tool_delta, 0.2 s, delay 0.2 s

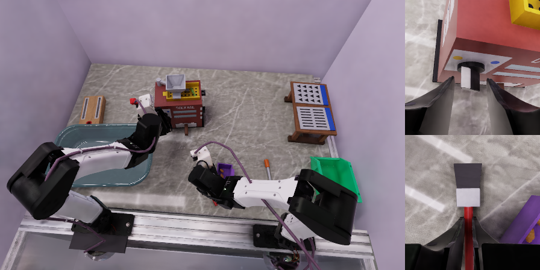R 10 831 282, -29 72 63, 90 -2 44, 9. L -146 739 489, 7 35 93, 94 -34 6, 36. Camera 849, 1 87 50, 100 -1 0

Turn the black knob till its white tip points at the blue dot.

R503496503501502501491 L500500500500500500501
